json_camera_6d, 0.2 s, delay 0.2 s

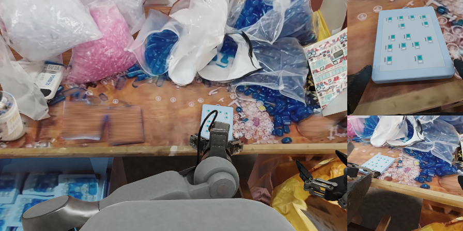R 328 94 809, -27 -56 78, 96 -23 17, 100. L 124 60 1031, 11 -23 97, 99 12 -8, 96. Camera 864, 1 -61 -79
{"right": {"position": [0.328, 0.094, 0.809], "rotation": [-0.082, -0.796, -0.599, 0.959, -0.226, 0.170], "gripper": 0.100}, "left": {"position": [0.124, 0.060, 1.031], "rotation": [0.095, -0.965, -0.245, 0.990, 0.118, -0.081], "gripper": 0.096}}

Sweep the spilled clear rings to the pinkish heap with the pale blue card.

{"right": {"position": [0.328, 0.094, 0.809], "rotation": [-0.082, -0.796, -0.599, 0.959, -0.226, 0.170], "gripper": 0.100}, "left": {"position": [0.089, 0.048, 1.019], "rotation": [0.076, -0.967, -0.242, 0.993, 0.097, -0.073], "gripper": 0.084}}
